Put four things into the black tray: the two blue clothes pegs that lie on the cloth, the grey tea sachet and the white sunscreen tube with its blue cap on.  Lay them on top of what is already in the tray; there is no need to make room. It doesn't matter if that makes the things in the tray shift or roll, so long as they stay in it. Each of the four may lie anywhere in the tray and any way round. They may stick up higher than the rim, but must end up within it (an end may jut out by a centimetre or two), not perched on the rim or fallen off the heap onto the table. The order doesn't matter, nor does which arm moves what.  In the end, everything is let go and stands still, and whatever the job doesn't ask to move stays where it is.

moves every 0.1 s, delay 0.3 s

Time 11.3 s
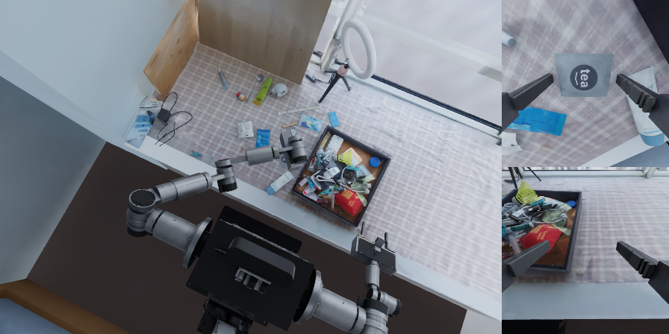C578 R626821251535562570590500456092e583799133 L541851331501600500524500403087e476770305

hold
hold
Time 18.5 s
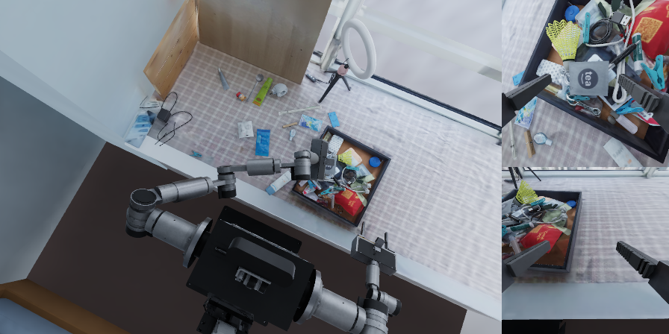C578 R626821251535562570590500456092e583799133 L582824320552585508486517403091e475775301

L437506508499501508492
L437505508500501508494e471519505
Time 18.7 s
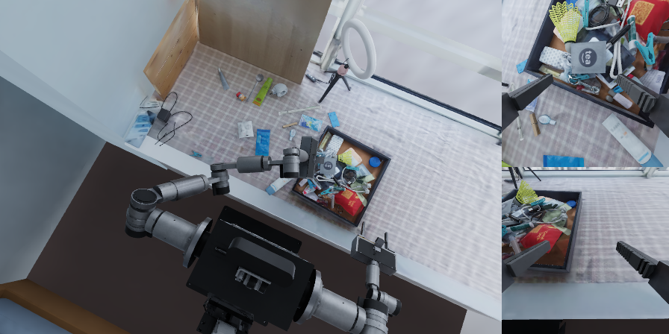C578 R626821251535562570590500456092e583799133 L570822321549587507485517403086e468781305

L437505508500501507492e470518503
L438506507499501507495
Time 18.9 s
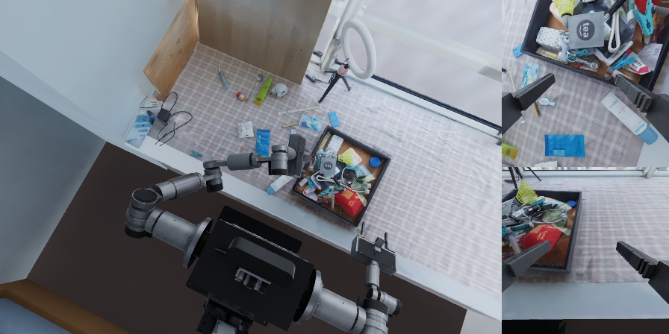C578 R626821251535562570590500456092e583799133 L559822322545589507483516403083e463784307

L437505508499501508493
L437504508499501508494
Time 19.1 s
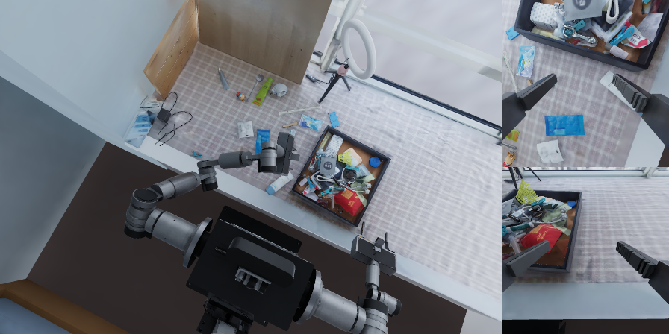C578 R626821251535562570590500456092e583799133 L543823324539592506481514403076e455789309

L437504508499501507492
L437504507499501507494
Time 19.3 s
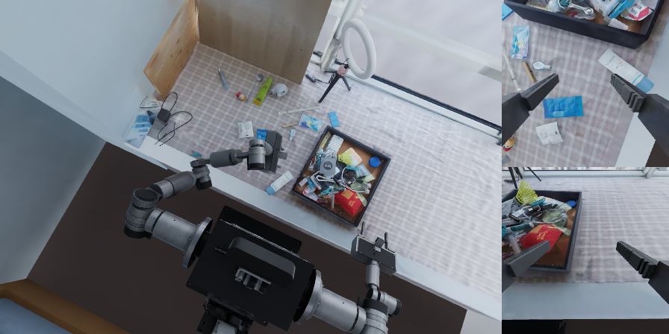C578 R626821251535562570590500456092e583799133 L532824325535593505480513403072e449792310

L437505507500501508492
L438505507500502507494
